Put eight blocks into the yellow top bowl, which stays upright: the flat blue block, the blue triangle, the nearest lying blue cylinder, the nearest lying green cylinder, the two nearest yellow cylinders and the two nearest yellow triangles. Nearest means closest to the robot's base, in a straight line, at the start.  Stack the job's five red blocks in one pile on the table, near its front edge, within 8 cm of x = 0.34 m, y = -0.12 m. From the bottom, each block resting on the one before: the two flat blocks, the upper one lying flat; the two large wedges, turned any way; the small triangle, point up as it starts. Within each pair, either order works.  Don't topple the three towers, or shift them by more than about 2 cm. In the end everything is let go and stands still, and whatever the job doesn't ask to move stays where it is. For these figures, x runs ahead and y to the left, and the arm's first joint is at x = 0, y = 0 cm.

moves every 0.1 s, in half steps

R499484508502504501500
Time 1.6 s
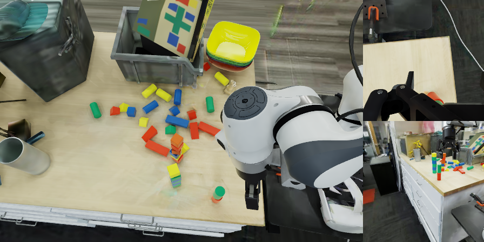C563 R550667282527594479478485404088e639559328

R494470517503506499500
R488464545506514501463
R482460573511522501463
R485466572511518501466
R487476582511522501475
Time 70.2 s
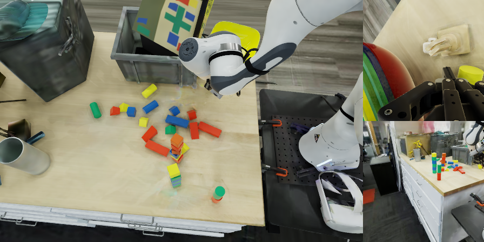C563 R542703399543585531437553443000e598568346

hold
hold
hold
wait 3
R497484501
R495468498
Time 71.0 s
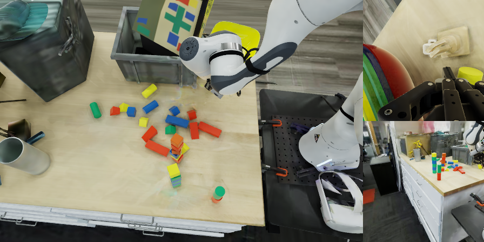C563 R543703399543585530437552443000e599568346

R491448496
R489432495
R486432496500502504540
R482436496498502510540
R483452494495500522540
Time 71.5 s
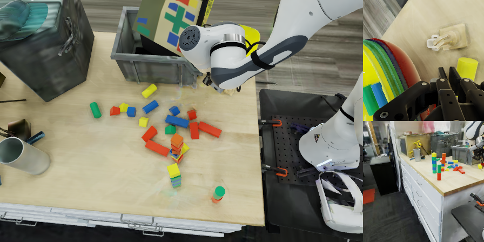C563 R540694398539587529434548442016e605565344

R484466493492500532539
R484482493491500540530
R487490490489500543522
R487500490489500543513
R489504491490500542505
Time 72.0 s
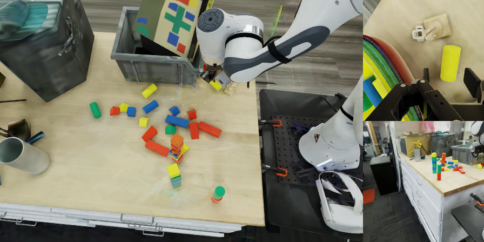C563 R535690396517596523425527440052e615561341

R494506493492500532500
R497510497494500523500
R498512499496500518500
R496516500497500516500
R497518503496500514500
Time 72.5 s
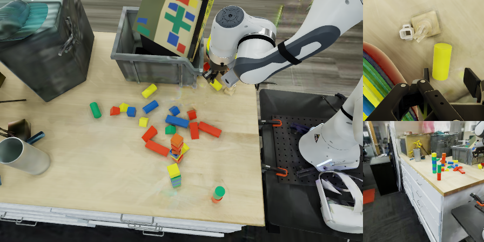C563 R534692395504598520422515439051e619560341

R499514502498500510500
R500508504
R500504504
R498500504
R498500504
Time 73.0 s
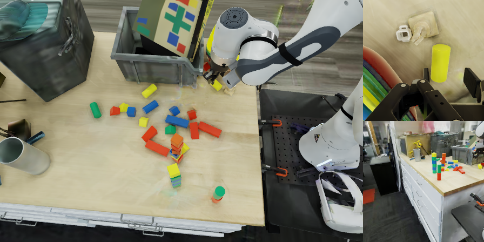C563 R534694395500598519422512439051e619560341

R500500504
R500500504
R500500504
R500500504
R500500504
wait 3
R498500495
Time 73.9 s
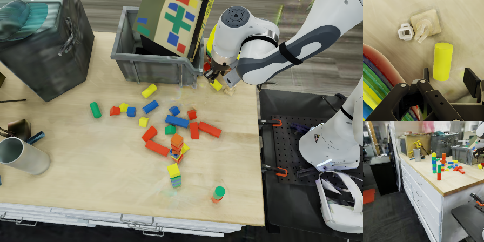C563 R534694396499598519421511439051e619560341

R496500494
R497500497
hold
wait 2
R501510503
R500520504
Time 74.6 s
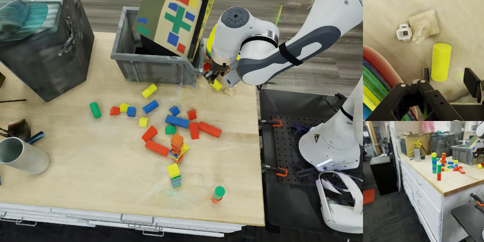C563 R534694395499598519422511439051e619560341

R499530506
R499540508
R497548512
R496550514
R494542513
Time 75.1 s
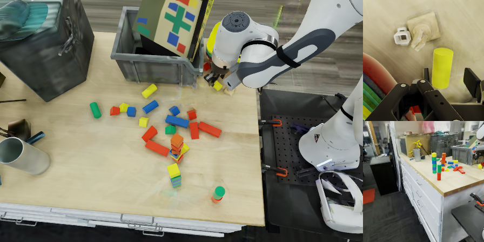C563 R534698395498598518421510439051e617561342

R493538515
R493534515
R495532515
R494532517
R494532517
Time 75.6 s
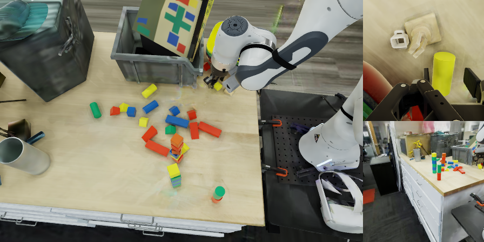C563 R534702396498599517421509439051e613562344

R494528517
R494526517
R494522517
R493518515
R493516515
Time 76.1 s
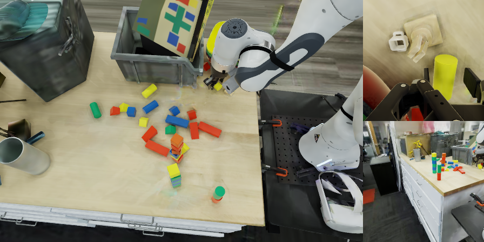C563 R535705396498599517422509439051e612562345

R493514515
R493512515
R493512515
R493512515
R493512515
R493512515
R493512515
R492510512501502498494
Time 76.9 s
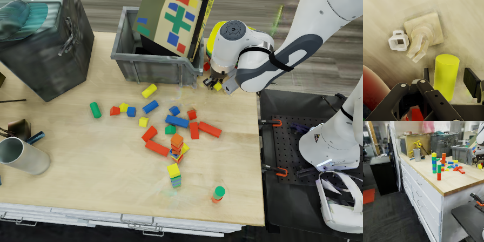C563 R534706397499598518422511439051e610563345

R493506510501502498494
R495502506501500498495
R496500505
hold
hold
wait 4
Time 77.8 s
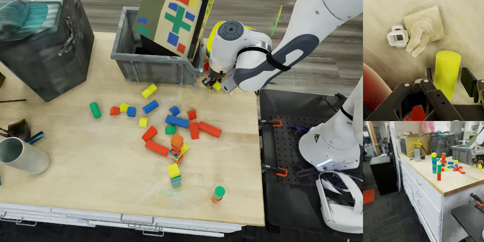C563 R533706398499598519422511439045e609564346

R503500499500502500460
R501500498500502500460
R502498496500500500460
R502498496498500499468
R502498496498500499472
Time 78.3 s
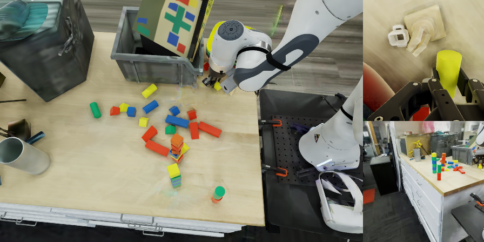C563 R534706398499598519421511439029e609564346

R502498496498500499472
R500498496498500499472
R500498496
R501498494
R501500494
R501500494
R502500496
R502498496
R500498496
R500498496
R501498494
R501500494
R501500494
R501500494
R502498495
R501498494
R502498495
R502498496
R502498496
R502498496
R502498496
R502498496
R502498496
R502498496
R502500496
hold
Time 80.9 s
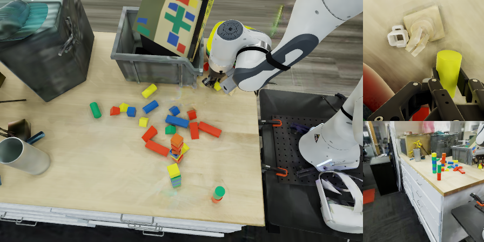C563 R533706398500598519421511440029e609564346

hold
hold
hold
hold
hold
R501482489
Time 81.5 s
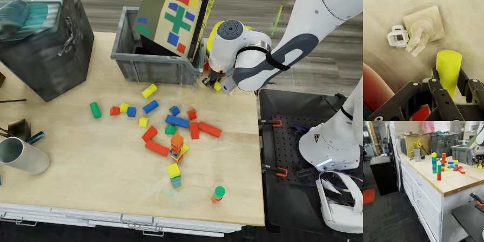C563 R534706398500598518421511439029e610563346

R500464480
R499434469
R498408462502498501490
R501376463499490502490
R505356465499482502490
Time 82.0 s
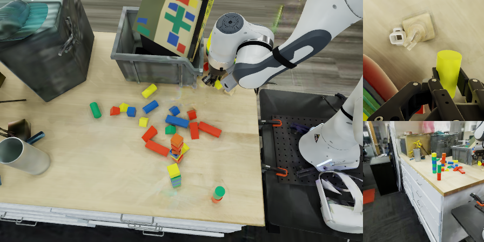C563 R533696393501598517423512437029e617561342

R519350498497472503490
R527350528495468502490
R533382557495468502490
R535414577495470502490
R534440586496472500490
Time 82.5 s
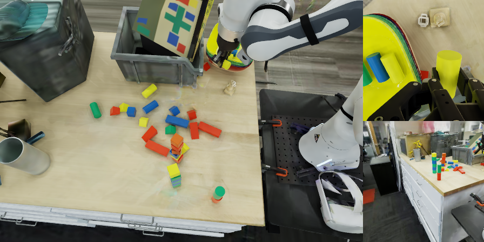C563 R537673400498599514437510423029e633558336

R531466591496474500490
R529480595496474500490
R526488598496474500490
R525508599496476498490
R522524600496476498490
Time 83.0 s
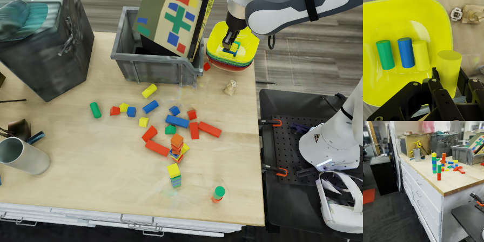C563 R544669415495599510451506413029e633559339

R518534596496480498490
R512552585498482499490
R504560572502484501490
R499562559504488502490
R494560546504492502490
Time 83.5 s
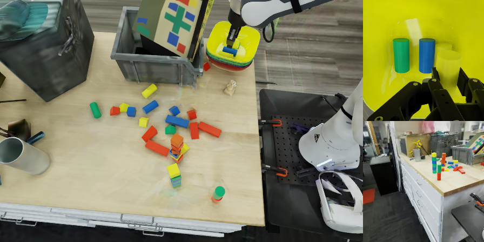C563 R548678425495600506461503408029e626560344

R492550536504496502490
R493542530
R494532528505500502490
R495524526507500503490
R496522527507502503490
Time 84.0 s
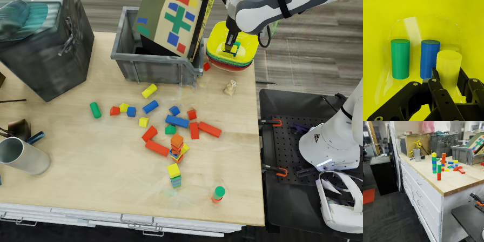C563 R547684426496600505463503407029e620561347

R498522523505502502490
R499522522505502502490
R499524522505502502490
R499518522505502502490
R500514520505502502490
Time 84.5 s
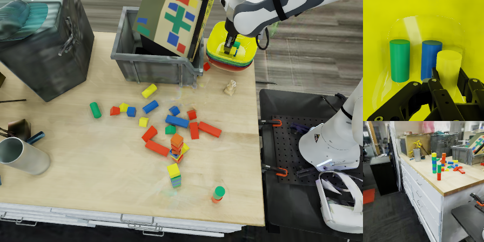C563 R547687427496600505463503407029e618561348

R500510520505502502490
R501510518505502502514
R501510518505502502512
R501510518505502502512
R500508520505502502505
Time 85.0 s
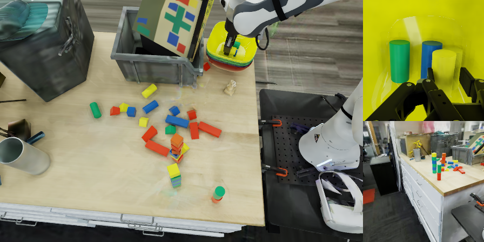C563 R547688427496600505463503407041e618561348

R500506520507502503500
R501506516
R501504512
R502504510
R502502510
R503502508
R503502508
R503504508
R503504508
R503502508
R503504508
R503504508
R503502508
R503502508
R503504508
R503504508
R503504508
R503504508
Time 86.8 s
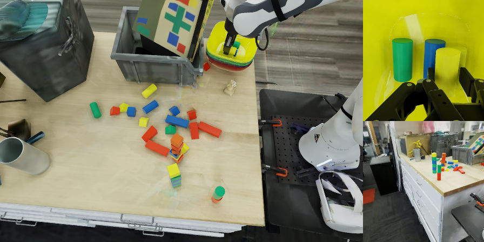C563 R546688428495600506463504407040e618562349

R503504508
R502502505
R501502503
hold
hold
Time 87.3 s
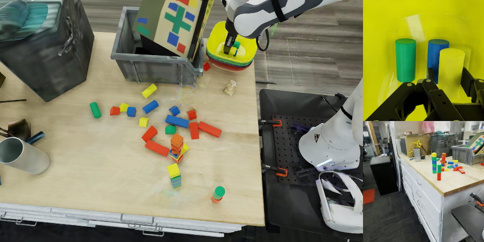C563 R547688429494600508462505408040e618562349

hold
R498480499
R500460500
R495428491500504500500
R492400483498508499500
R482398459496514498511
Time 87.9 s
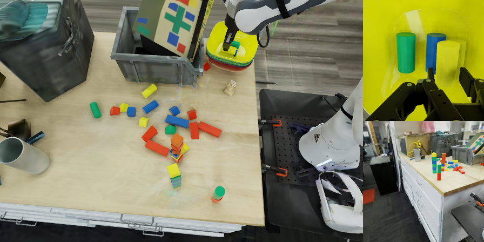C563 R545682429494599508461505408041e621561347

R474406437496520498511
R469424424496524498508
R464442415497526497500
R463456413497528497500
R462464410497530497500
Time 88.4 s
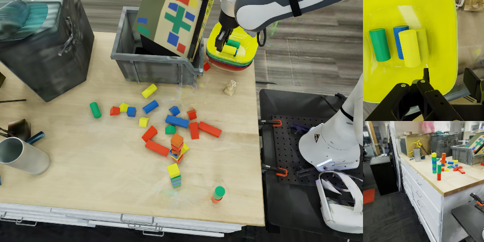C563 R537671416493600507449502414051e627559342

R476472432497524497500
R478476433497526497500
R477478430497530497500
R468478420497534497500
R476478432498526495500
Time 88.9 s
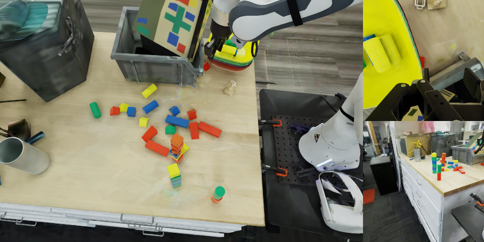C563 R529670403493600506435500424051e627559340

R472480432498528495500
R466482434497530497500
R456484432497534497500
R445488429495536496500
R438492428495540496500
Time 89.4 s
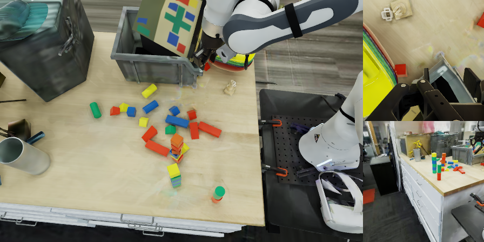C563 R521669391493600506423499436051e625559338

R435498435495538496500
R428506436494540495500
R424510439494540495500
R425510444492540494500
R420514444493540492500
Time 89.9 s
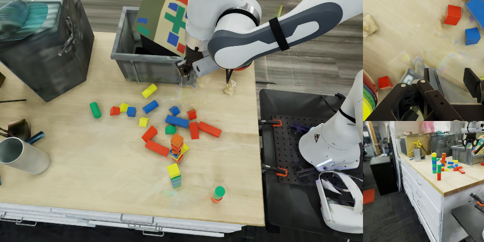C563 R508670380494600506411497455051e617560338

R417516447493540492500
R416516448492538494500
R412520447492538494500
R411522449492538494500
R409522450493540492500
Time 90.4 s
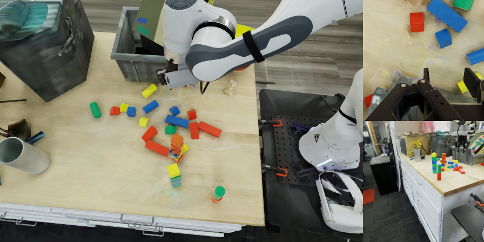C563 R496674372495600505404496473051e606563339

R409526450494538493500
R407528449494538493500
R407530449492538494500
R428522461492530494500
R430524461492528494500
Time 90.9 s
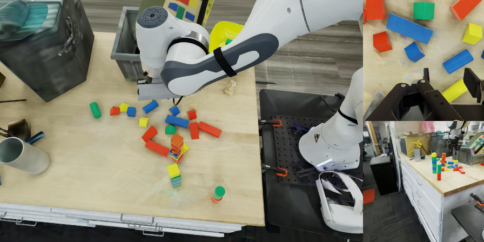C563 R479680364496600504400496495051e592571339

R428528461494528493500
R423530456494528493500
R437524460494524493500
R444530464494520493500
R452530469494518495500
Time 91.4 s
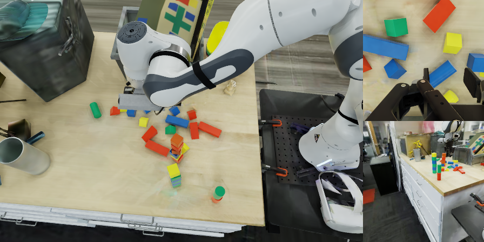C563 R469686358497600504400497507051e582577338

R457528474494518495500
R463524474494516495500
R471516478494514495500
R478514481494512495500
R485512484494510495500
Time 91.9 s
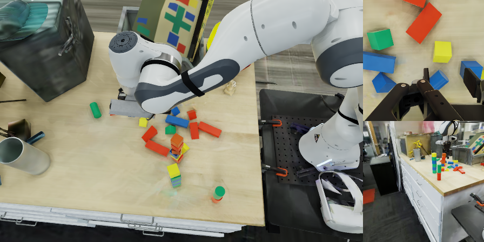C563 R463691356497600503401497513051e577582338

R490512484494510493500
R491514485496508494500
R491514485495508496500
R491514485495508496500
R492508488495508496500
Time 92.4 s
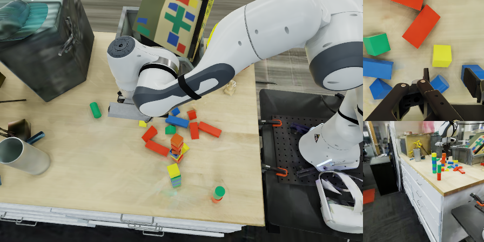C563 R463695355498600503401498515051e575584338

R492502488495506496500
R492498488495506498500
R494496489495506498500
R494494489495506498500
R496494489495506498500
R496494489495506496500
R496496489495504496500
R496496489495504496500
R498496490495504496500
R498496490495504496500
R499496488495504496500
R499496488495504496500
R499496488495504496500
R498496490495504496500
R498496490495504496500
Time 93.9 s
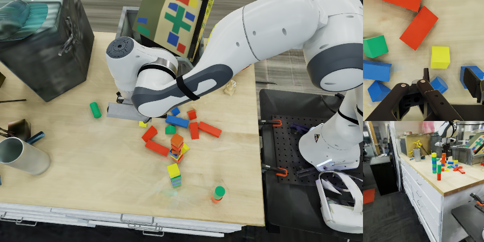C563 R462695355498600502401498516051e574585338

R498496490497504497500
R500496491497504497500
R500498491497504497500
R501498492497504497500
R501498492497504497500
R501496492497504497500
R501496492497504497500
R501496492497504497500
R501496492497504497500
R501516494497504497500
R501532494497504497500
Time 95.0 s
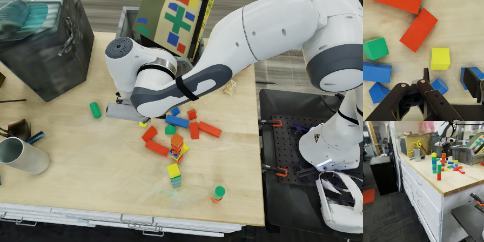C563 R462695355499600502402499517051e573586338

R500536496
R499540497
R495536498
R492532499
R489528499
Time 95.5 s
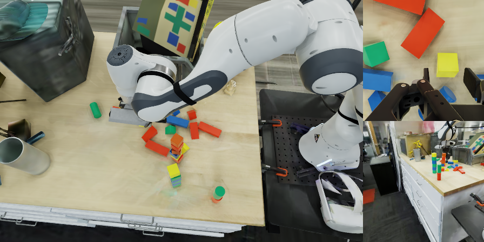C563 R463702354502600501402501518051e571588338

R489524499
R489522499
R489520499
R489520499
R491516500
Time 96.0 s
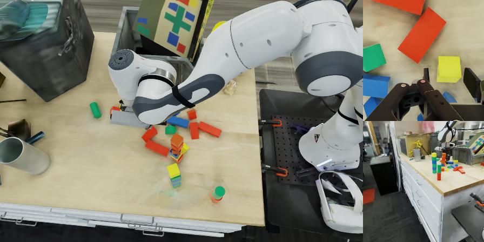C563 R463706354502600501402501518051e570590338

R492510499
R492506499
R492502499
R492502499
R492502499
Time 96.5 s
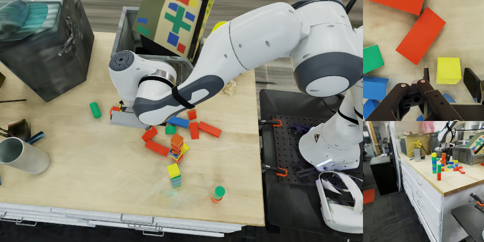C563 R463707354501600501402501518051e570590338

R494502499
R496502498
hold
hold
R500500500499502502494
